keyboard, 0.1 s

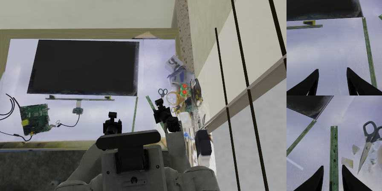R 61 1349 395, -38 70 60, 89 10 44, 30. L -179 1320 320, 6 71 70, 100 1 -9, 44. Camera 1406, -1 94 34, 100 1 0

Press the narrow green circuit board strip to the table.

esc
